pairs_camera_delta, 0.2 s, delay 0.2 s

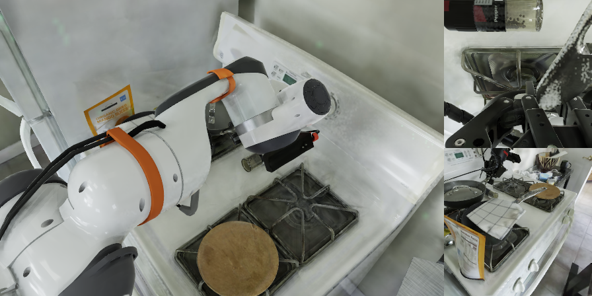R 54 -32 928, -34 17 92, -82 42 -38, 25. Camera 791, 0 -67 -74

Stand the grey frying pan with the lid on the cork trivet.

position x=+37 y=+21 z=-75 rotation rx=+1.2 ry=-1.9 rz=-0.2 grip=-25
